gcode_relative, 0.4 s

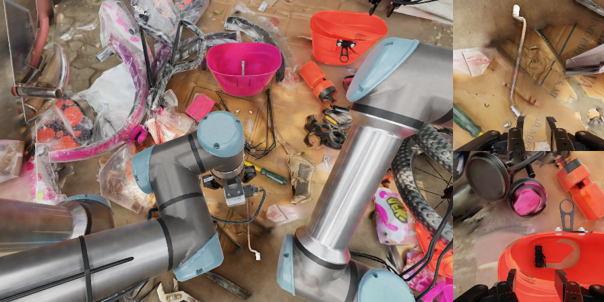R 816 -475 217, -1 0 -100, 16 99 0, 50. L 256 7 117, -2 -3 -100, -22 98 -3, 30. Camera 84 -6 764, 39 4 -92, 2 -100 -3

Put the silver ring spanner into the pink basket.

T2 G91 G1 X-7.5 Y-13.2 Z-12.7 A0.4 B-0.1 C-2.7 S29.6
